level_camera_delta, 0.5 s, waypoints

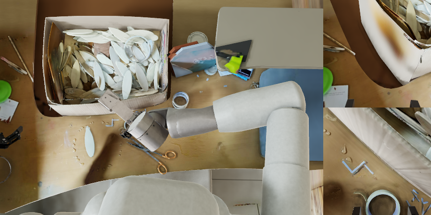R -97 1045 188, -26 94 22, 66 0 75, 59. L -447 937 167, 32 58 75, 92 1 -40, 70. Camera 1080, 0 97 23, 100 0 0

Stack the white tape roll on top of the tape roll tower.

R498515500500500500476
